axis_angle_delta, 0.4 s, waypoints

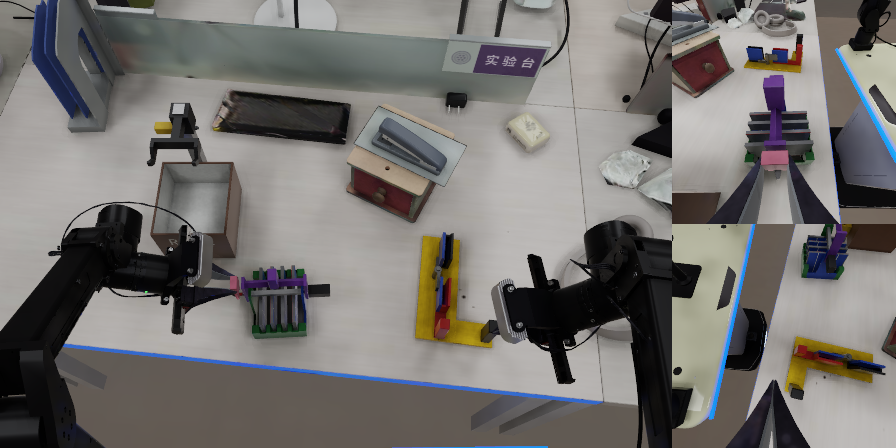R 215 -231 173, -4 63 -78, 100 6 0, 0. L 310 170 121, 3 -87 -49, -100 -4 -1, 22. Camera 1 0 953, 44 0 -90, -1 -100 -1

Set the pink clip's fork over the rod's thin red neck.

right position: 0.0 0.0 0.0; rotation: -0.02 -0.99 0.16 0.1
left position: 0.0 -0.2 0.0; rotation: 0.27 0.96 -0.09 0.3; gripper: 0.0
